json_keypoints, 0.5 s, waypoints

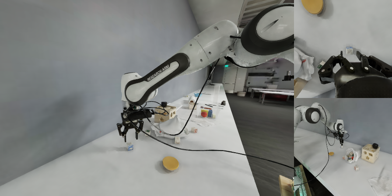R 664 239 63, 0 0 -100, 30 95 0, 58. Camera 222 522 391, 73 -65 -19, -66 -75 2
{"arm": {"points": [664.6, 239.8, 183.1, 652.7, 202.0, 63.3, 676.1, 276.8, 63.0]}}

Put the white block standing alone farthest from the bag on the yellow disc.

{"arm": {"points": [670.8, 244.6, 143.8, 660.5, 206.9, 23.8, 681.7, 282.2, 23.8]}}
